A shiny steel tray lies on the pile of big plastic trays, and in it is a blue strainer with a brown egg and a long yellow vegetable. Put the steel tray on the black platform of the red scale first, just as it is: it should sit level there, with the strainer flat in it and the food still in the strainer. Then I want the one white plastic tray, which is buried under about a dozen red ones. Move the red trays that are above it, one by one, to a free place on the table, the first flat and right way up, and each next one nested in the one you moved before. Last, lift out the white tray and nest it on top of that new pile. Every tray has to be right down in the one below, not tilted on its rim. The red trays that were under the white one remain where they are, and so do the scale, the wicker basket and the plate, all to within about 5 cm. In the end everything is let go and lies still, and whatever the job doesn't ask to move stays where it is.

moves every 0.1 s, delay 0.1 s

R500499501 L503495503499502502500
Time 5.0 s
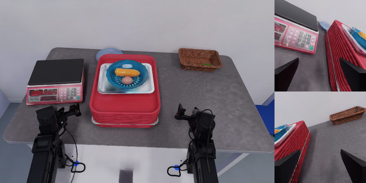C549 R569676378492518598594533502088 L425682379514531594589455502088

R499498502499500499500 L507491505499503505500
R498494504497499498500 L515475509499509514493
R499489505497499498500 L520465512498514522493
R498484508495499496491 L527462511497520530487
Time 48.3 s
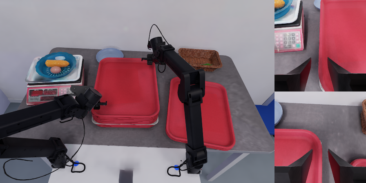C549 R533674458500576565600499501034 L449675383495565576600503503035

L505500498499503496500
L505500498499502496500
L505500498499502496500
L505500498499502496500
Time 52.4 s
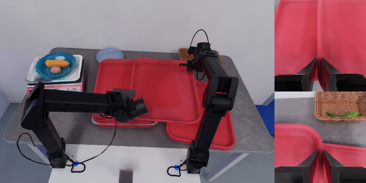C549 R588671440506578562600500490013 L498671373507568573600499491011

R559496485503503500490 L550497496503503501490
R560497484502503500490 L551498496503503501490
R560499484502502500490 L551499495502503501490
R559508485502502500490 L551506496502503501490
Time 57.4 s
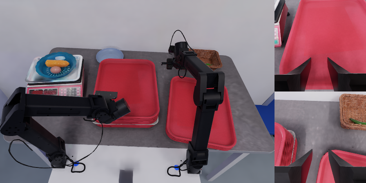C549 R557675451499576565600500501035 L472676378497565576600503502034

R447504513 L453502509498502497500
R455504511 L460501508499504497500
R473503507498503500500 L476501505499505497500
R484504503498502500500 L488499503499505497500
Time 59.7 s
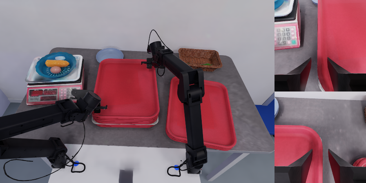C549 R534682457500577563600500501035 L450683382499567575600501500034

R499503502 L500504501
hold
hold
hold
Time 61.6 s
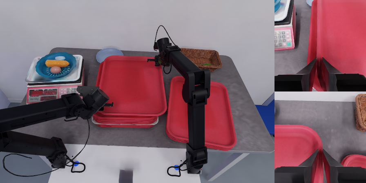C549 R547675454501578562600500498010 L462674380501567574600500499012

R559488486503502500490 L553493492502501500490
R558488486504502500490 L551494493502502500490
R558489485504502500490 L550494494502502500490
R559490485504502500490 L551495495502502500490
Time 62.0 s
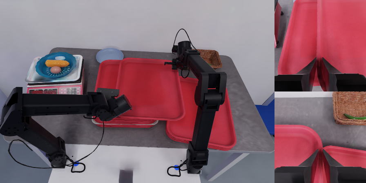C549 R569674447504579561600500494010 L481673376504568573600500495012

R559490486504502500490 L550496496503502500490
R558490486504502500490 L550496496503503500490
R558490485504502500490 L550496497503503500490
R559491484504503499490 L550496496503503500490
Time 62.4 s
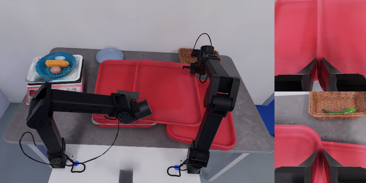C549 R596675438507579561599500488010 L504673373508568573599500488012

R560492484503502499490 L551497496503503500490
R560493485503502499490 L552498496502503500490
R559499485503502499490 L552503496502502500490
R558504486503501499490 L551509496502502500490
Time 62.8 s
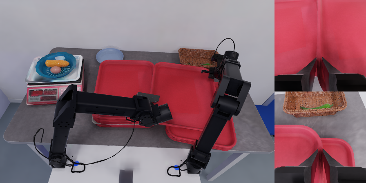C549 R621676429511578561598500481010 L525674370512568573599500483012

R554514489503500499490 L550520495
R551522491503500499490 L548527496503501500490
R536529496503499499490 L536535497
R523532500503498499490 L524538499
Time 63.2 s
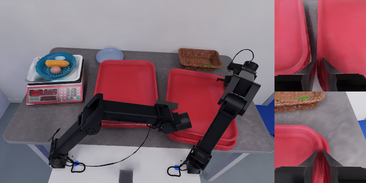C549 R641687423514578560598500478010 L544686367515568572598500480012

R509525504503497499490 L512531501503499500490
R502517505504497499490 L504523503503499500490
R499508506504498500490 L500514504503499500490
R499504506503498500490 L501510504503499500490
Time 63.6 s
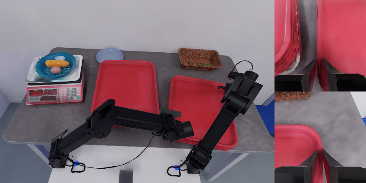C549 R644696423513578561598500479010 L547695367515568572598499480012

R499503504 L499506503
R498502502 L498504502
R498502501 L498503502502499502490
R498502501 L498502502502499502490
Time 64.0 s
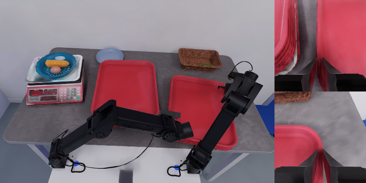C549 R644697424513577563598500479010 L547697367516567572598498480012

R498502501 L497502502502499502490
R498502500 L497502502502499502490
R498502500 L497501502502500502490
R498502500 L497501502502500502490
R498502500 L497501502502500502490
R498502500 L498500502
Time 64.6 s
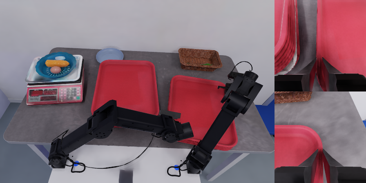C549 R644697424513576563598500480010 L547697367516567573598498481012

R498502500 L498500501
R498502500
R498502499
R499501499500500501525 L499499501501500501524
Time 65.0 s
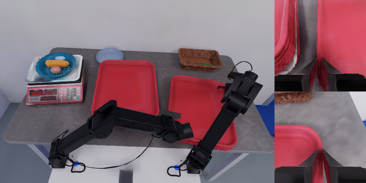C549 R644697424513576563598500480010 L547697367515566573598498481012

R499499499500500501525 L499499501500500501524
R499490499500500500518 L501493499498500499518
R502478501 L504486497497500497500
R497461502 L498471497497500497500
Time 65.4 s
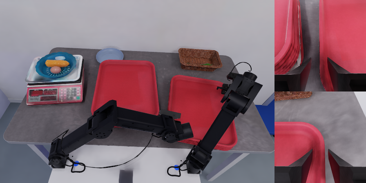C549 R643697424511578562598502480034 L546695368513564575598503481034

R492449502 L492458497497500497500
R474450505 L477457499497499497500
R459458507501499500500 L462465500497499497500
R443473514501498501500 L449481503497497498500
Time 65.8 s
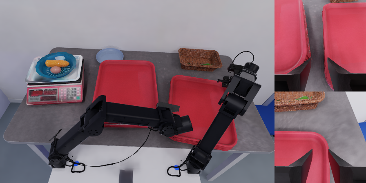C549 R636683425512577563598500481034 L539681368512564576598503482034

R434484518501497501500 L445490505497496497500
R433491520501498500500 L445497505497496496500
R434490522502498500500 L447498505497495495500
R435490524503498500500 L449500505497495495500
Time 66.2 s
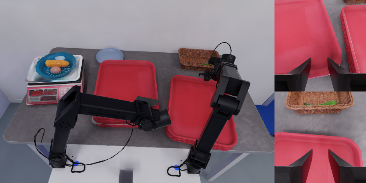C549 R609679433507578562599500489034 L515677371507565576599505487034

R436490524503498500500 L449501505498495495500
R436490525504498500500 L449501505498495495500
R435491526504497500500 L449501505498495495500
R435492525503498500500 L448501506497496496500
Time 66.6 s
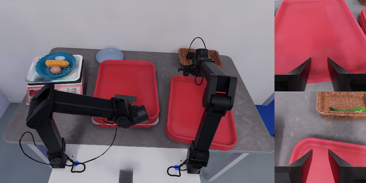C549 R577680443502578562600500497034 L489678375501564577600504496034

R435492524503499501500 L447502506497497496500
R435493522502500501500 L445502508498498496500
R435493522502500501500 L444503509498499496500
R442494518 L450502510498500496500
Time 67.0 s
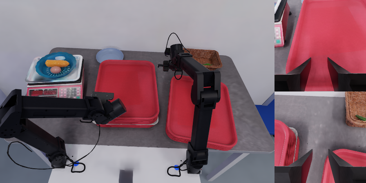C549 R553680452499578563600500502034 L467679378496565576600504501034

R450495515 L456501510499502496500
R469494511502503500500 L472501507499503496500
R482494507501503500500 L487499505499504496500
R496492505502503500500 L499499503499504495500
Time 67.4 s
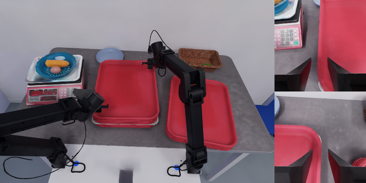C549 R533681457499578563600500502034 L449680382494566575600505503034

R502492503502502501500 L505498501500503495500
R504492503 L508498500500503495500
R504492503 L508497500500502494500
R504492503 L508497500500502494500
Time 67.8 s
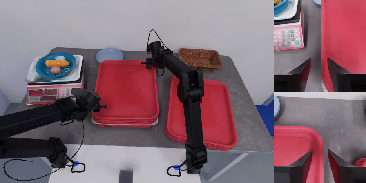C549 R533681457499578563600500502034 L448680383495566575600505502034

R504492503 L507497500500502494500
R503492503 L505498500500501496500
R501493502 L503499500
R500495501
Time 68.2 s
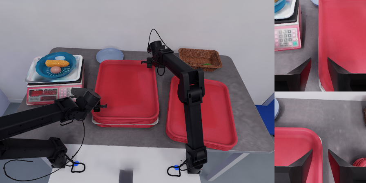C549 R534680457499577564600500501034 L449680383499566575600502500034

R500497501
hold
hold
hold
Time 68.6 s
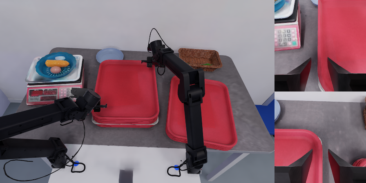C549 R534679458499577564600501501034 L450680383499567575600501500034

hold
R500503500 L501502500
R499506500 L501505500
R499514500 L500513500
R500519500 L500519499
R499517500 L500515500
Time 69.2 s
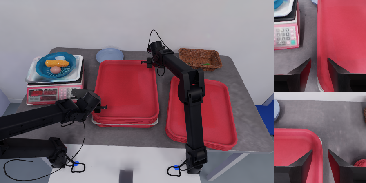C549 R534682458499576565600501500034 L450684382499567575600501500034

R499514501 L500510501
R499509500 L500505501
R500506499 L499503500
R500505499
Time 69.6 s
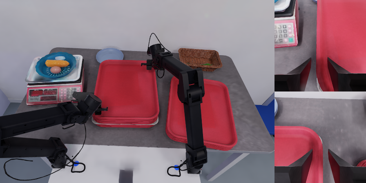C549 R533684458499576565600501500034 L450686383500566575600500500034

R500505499 L498502500
R500504499 L498501500
R500504499499500499466 L499501500500499500465
R500504499499500499466 L499501499500500501465
R500503499499500499481 L499501499500500501480
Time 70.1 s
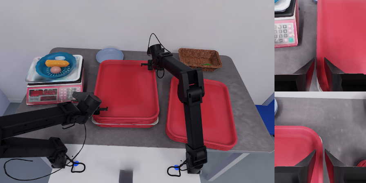C549 R534685458499576565600501500014 L450686383500566575600500501016

R499502499499500500492 L500501499500500500490
R499503499499500500492 L500501500500500500490
R499502499499500500492 L500501500500500501490
R499496499 L500495499
R499490498 L500489499
R503480498 L502479499
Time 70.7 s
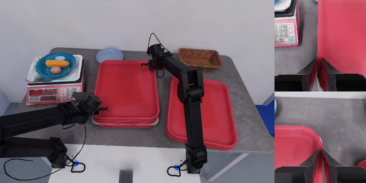C549 R534685458500577563600500500009 L450685382499567574600500501011

R506470499 L505471500
R521470496 L520473498
R534474493503500500491 L533479496
R549481490 L546486494502501499490
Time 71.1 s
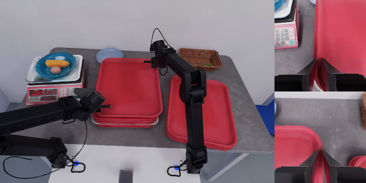C549 R539679456500578562600501499009 L455678381499567574600501500011

R555486488503501500491 L551490492502501499490
R559487486504502500491 L553492493502502499490
R559487487504502500491 L552492495502502499490
R559487487505501500491 L551493496503502499490
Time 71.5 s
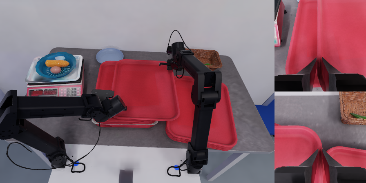C549 R562677448503579561600500495009 L475676377503568573600501496011

R559488487505502500491 L551494497503502500490
R559488486505502500491 L550494497503503500490
R559489486505502500491 L550494498503503499490
R559489486505502500491 L550495498503503499490
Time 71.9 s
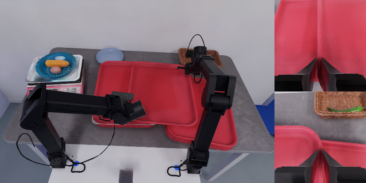C549 R587678441507579560599500489009 L496676374507568573600500490011

R559489486505502500491 L551495498503503499490
R559490486505502499491 L551496498503503500490
R559491486505502499491 L552497497503503500490
R560495486504501499491 L553501496503502500490
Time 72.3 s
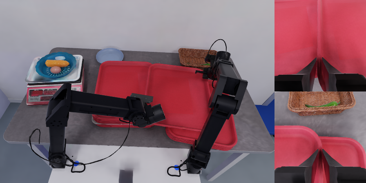C549 R611678432510579560598500483009 L516677372511568573599500485011

R559500487504501499491 L554504496502502500490
R556506489504500499491 L553510495502501499490
R553510491504499499491 L551515495503501499490
R537516496504498499491 L538523497503500499490
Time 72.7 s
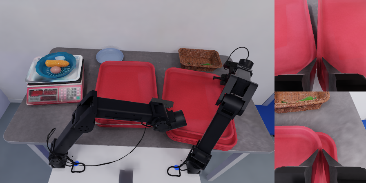C549 R635683425513579560598500478009 L538681368514568572598500481011

R523520500504497499491 L525526499503499499490
R509517505504497499491 L512523502503499500490
R502513506505497499491 L505520504503499500490
R500506506505497499491 L502513504503499500490
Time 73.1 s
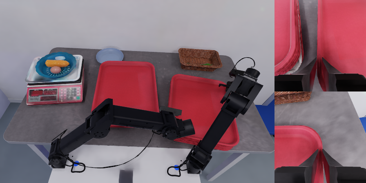C549 R644694423513578561598501478009 L546692366515568572598500480011

R500505505503498499491 L502510504
R499504502 L500506503
R499503500 L499503502
R499504499 L499503502
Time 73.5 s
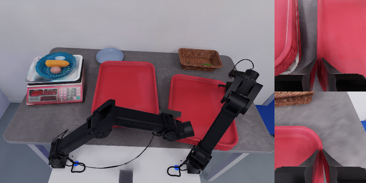C549 R644694424513576563598501479009 L547694367515567573598499481011

R499504499 L499502502
R499503499 L499502502
R499504499 L499502502
R499504499 L499502502
R499504499 L498502502
R499503499 L498502501
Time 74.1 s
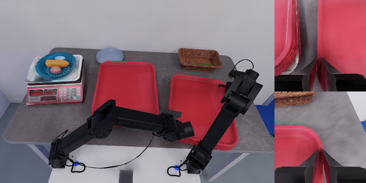C549 R644694425513576564598501479009 L547695367515566573598499481011

R499503499 L498502501
R499503499 L499501501
R499503499 L499501501
R499503498 L499502501
R499503498 L499501501
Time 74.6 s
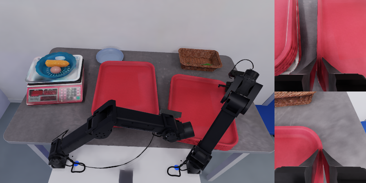C549 R644694425513576564598501479009 L547695367515566574598500481011

R499504498 L499501501
R499503499
R499503499
R499501498499500500527 L499500500500500500525
R499499498499499500527 L500499500500500500525
R499490499500499500519 L500490500499500499518
R501476502 L502478498499500497500
R497464504503500499500 L498467499499499496500
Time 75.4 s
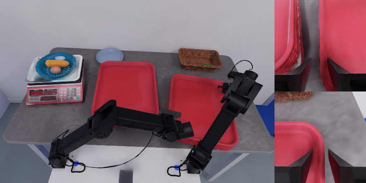C549 R643695423511579561598501480034 L546694368512566574598504480034

R493456506504500499500 L493460499499499496500
R473461510503500499500 L475464503499499496500
R456469513502499499500 L459472505499498496500
R440479518502498500500 L449481507499497495500
